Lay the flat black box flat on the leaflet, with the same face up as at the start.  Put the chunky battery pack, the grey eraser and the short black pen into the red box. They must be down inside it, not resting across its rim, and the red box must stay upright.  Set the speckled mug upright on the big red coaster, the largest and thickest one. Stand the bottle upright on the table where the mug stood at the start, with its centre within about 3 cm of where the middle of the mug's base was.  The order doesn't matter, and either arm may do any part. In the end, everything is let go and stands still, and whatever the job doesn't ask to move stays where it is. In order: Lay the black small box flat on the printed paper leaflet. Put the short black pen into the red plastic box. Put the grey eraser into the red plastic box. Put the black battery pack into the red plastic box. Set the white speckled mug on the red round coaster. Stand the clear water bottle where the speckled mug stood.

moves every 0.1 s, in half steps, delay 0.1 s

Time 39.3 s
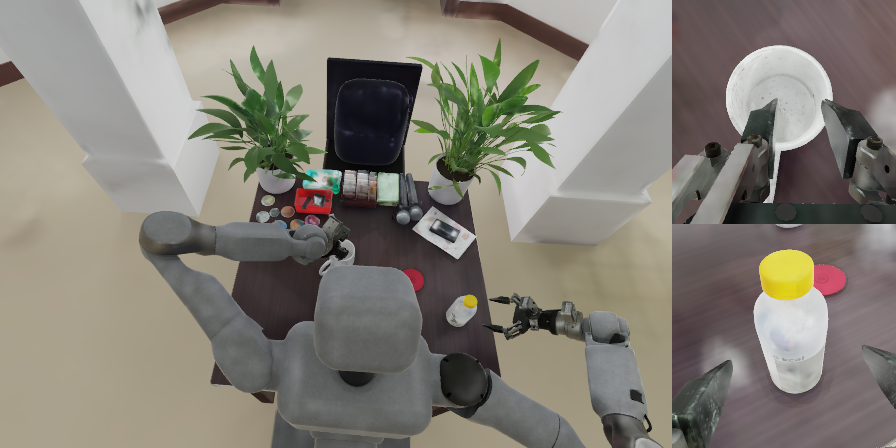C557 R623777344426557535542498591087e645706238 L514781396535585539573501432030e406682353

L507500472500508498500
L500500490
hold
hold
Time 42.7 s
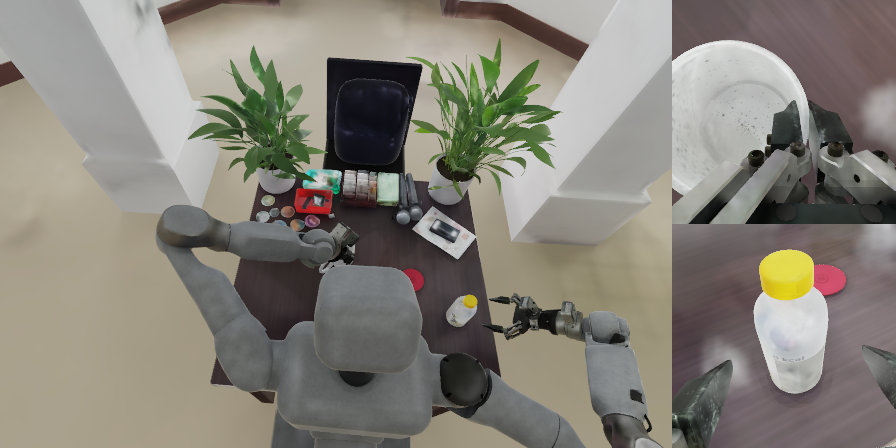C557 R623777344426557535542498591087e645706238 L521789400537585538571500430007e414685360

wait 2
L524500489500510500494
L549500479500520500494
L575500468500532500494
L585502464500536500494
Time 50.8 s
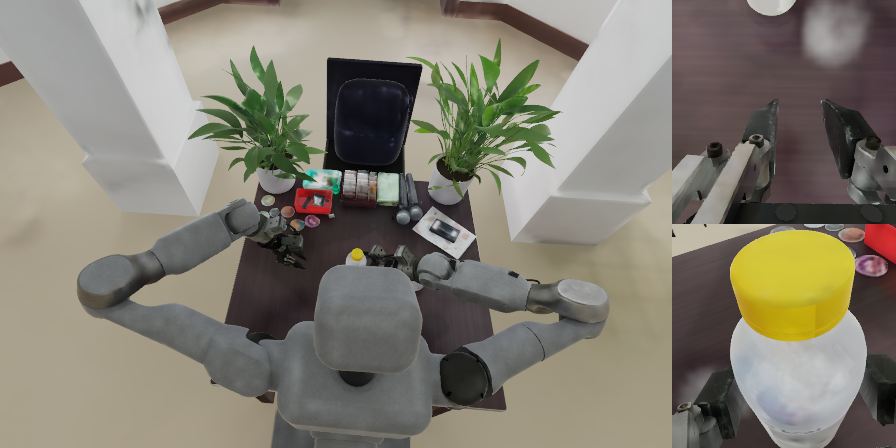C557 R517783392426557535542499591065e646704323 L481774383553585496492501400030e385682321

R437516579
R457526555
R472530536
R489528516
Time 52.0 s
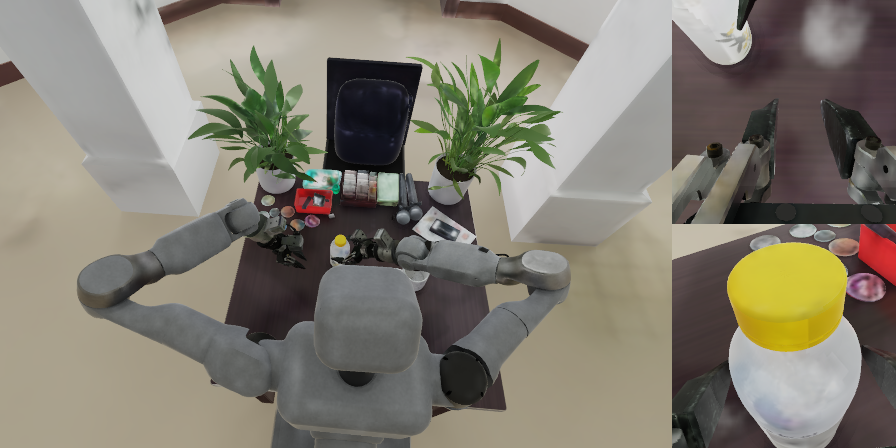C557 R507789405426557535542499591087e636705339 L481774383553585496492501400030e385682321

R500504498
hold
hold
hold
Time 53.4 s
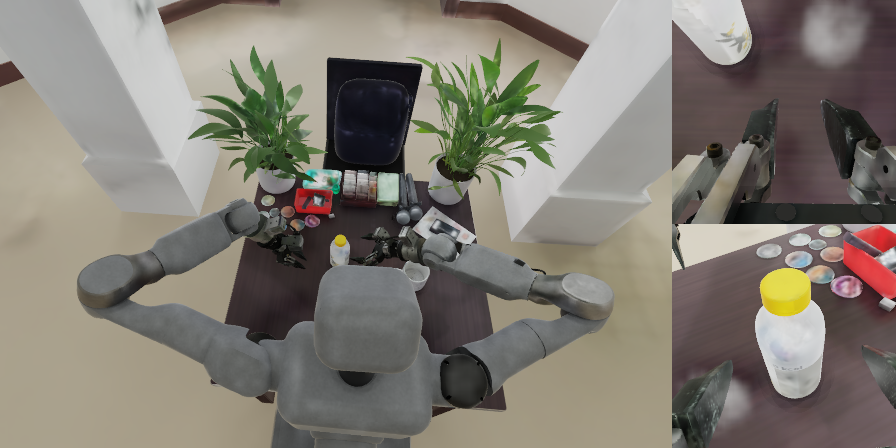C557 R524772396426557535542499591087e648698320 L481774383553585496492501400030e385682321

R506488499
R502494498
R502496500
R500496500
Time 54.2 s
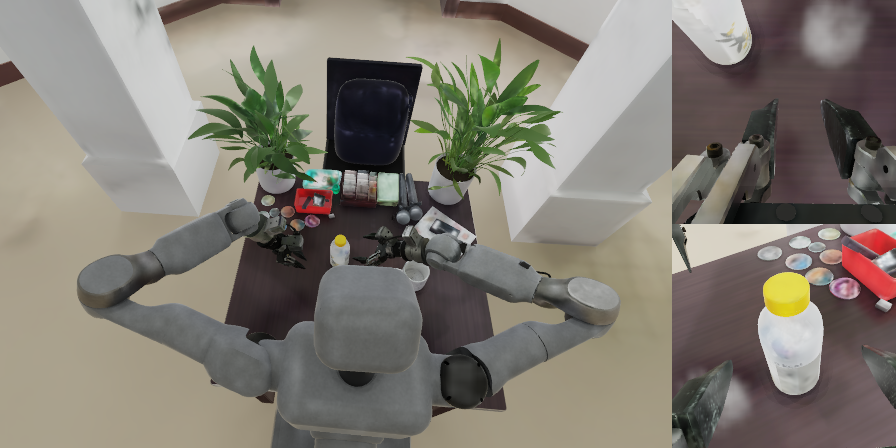C557 R525771396426557535542499591087e649698317 L481774383553585496492501400030e385682321

hold
hold
hold
hold
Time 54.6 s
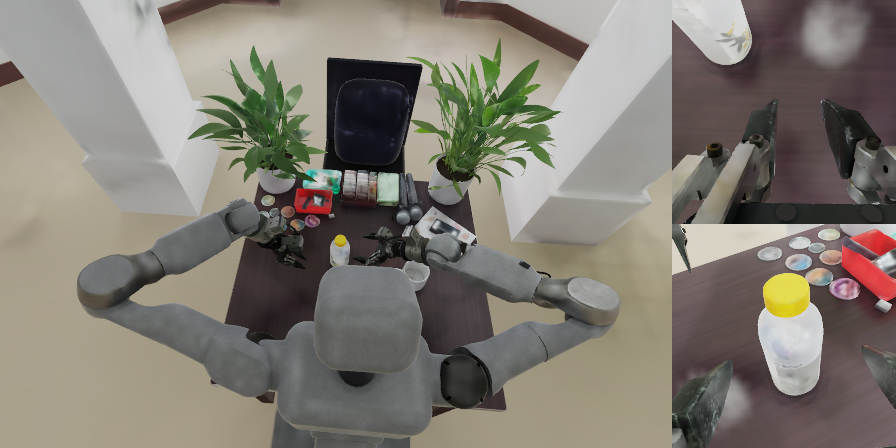C557 R525771396426557535542499591087e649698317 L481774383553585496492501400030e385682321

hold
hold
hold
hold
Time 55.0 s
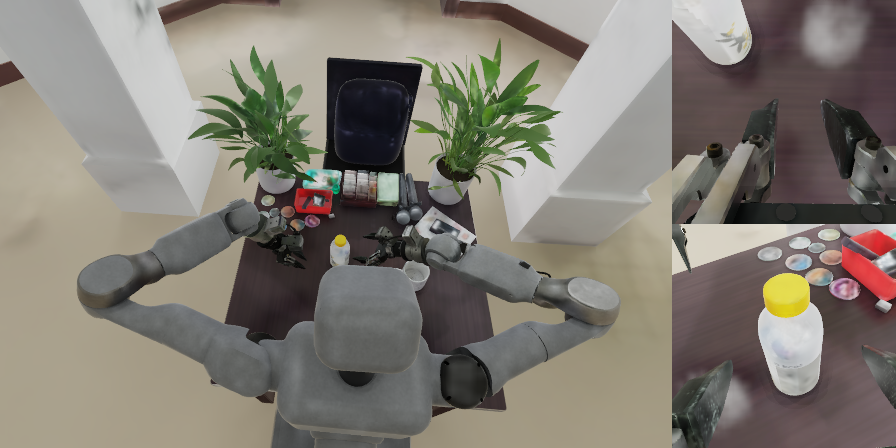C557 R525771396426557535542499591087e649698317 L481774383553585496492501400030e385682321

done
